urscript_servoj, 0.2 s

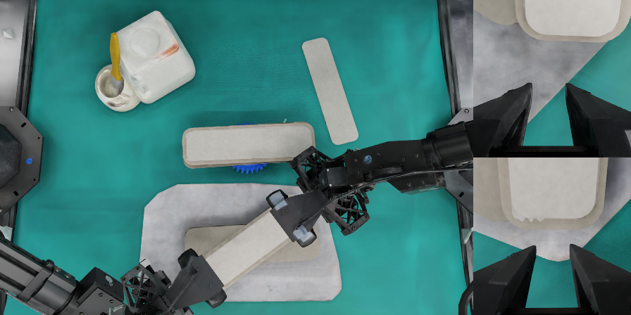R joints 9 7 36 8 38 -32, -73 -139 42, -10 12 -99, 80 60 -1, 25. L joints -39 26 9 13 56 -84, -243 117 35, 15 -11 -98, -79 -61 -5, 24. Camera -153 3 811, 20 0 -98, 1 -100 0
servoj([0.1590, 0.1218, 0.6224, 0.1358, 0.6689, -0.5646]) # right
rq_move(164) # right
servoj([-0.6862, 0.4478, 0.1541, 0.2194, 0.9843, -1.4577]) # left
rq_move(166) # left

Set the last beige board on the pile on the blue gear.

rq_move(167) # right
servoj([-0.6772, 0.4622, 0.1039, 0.1933, 0.9860, -1.4245]) # left
rq_move(168) # left
